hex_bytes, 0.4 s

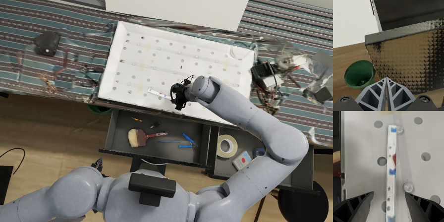R 110 944 245, -40 91 14, 32 -1 95, 36. L -240 1097 -52, 21 60 77, 94 11 -34, 0. Camera 1015, 8 98 18, 100 -8 0

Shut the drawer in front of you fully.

7F381B7F87FD7FE80B89E94794B85A67A85F794FFF
